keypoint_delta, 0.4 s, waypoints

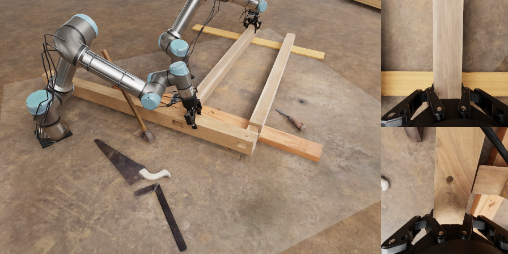R 37 911 939, 30 94 -15, 37 3 93, 73. L 486 939 2022, 1 100 1, -89 0 45, 64. Camera 1023, 0 71 71, 100 0 0

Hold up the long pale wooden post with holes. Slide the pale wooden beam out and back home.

R502494500519500537488497462 L498501493537500479464500516
